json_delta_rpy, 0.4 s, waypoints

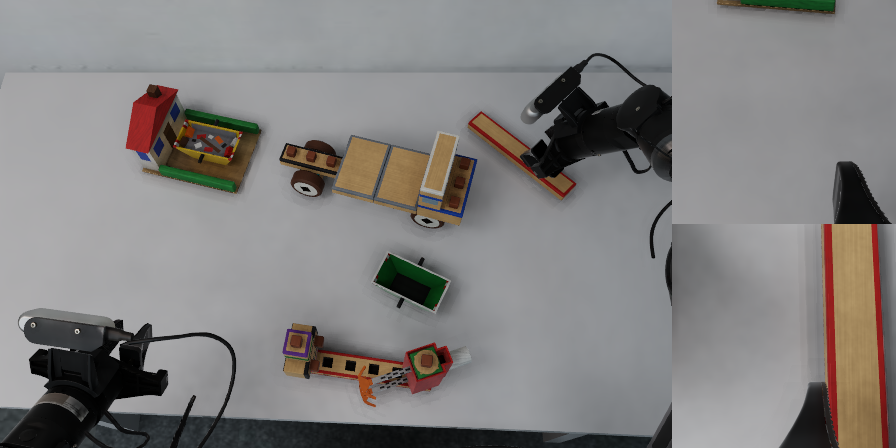R 486 -262 58, 37 33 -87, 70 -71 3, 51. L 172 274 173, 75 -11 -65, -16 -99 -1, 28. Camera 1 -6 849, 41 6 -91, 1 -100 -6

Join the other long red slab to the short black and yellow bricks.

{"right": {"position": {"x": 10.8, "y": 15.0, "z": -40.3}, "rotation": {"roll": 0.2, "pitch": 0.6, "yaw": 0.2}, "grip": 0.50}, "left": {"position": {"x": 0.1, "y": 0.1, "z": 0.1}, "rotation": {"roll": 0.0, "pitch": 0.0, "yaw": 0.1}}}
